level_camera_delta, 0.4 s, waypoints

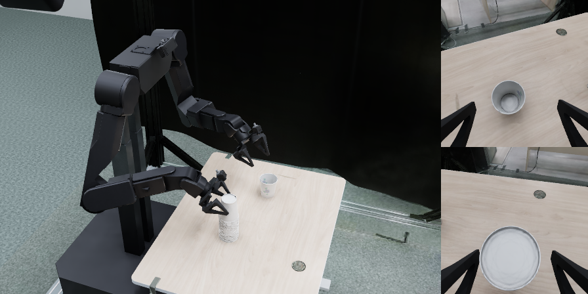R 23 1153 1331, 80 58 -14, -17 0 -99, 84. L 151 1140 1588, 60 59 -54, -66 -1 -75, 98. Camera 1309, 0 56 83, 100 0 0

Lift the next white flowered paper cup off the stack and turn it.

R503498501501499498502 L507481505499498497502
